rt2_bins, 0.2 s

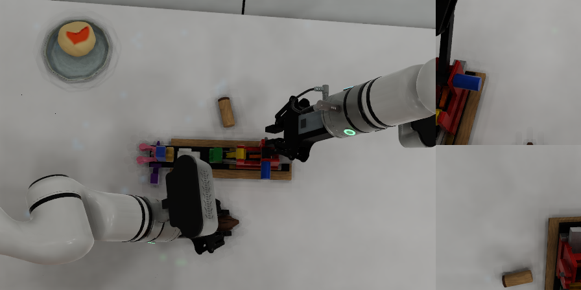R 346 -53 105, -1 49 -87, -100 -1 0, 14. L 223 17 19, 7 -50 -87, -99 -15 0, 26. Camera 159 19 910, 21 1 -98, 5 -100 0

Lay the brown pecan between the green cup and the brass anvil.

0 128 128 128 128 128 128 198 128 130 135 129 128 128 163
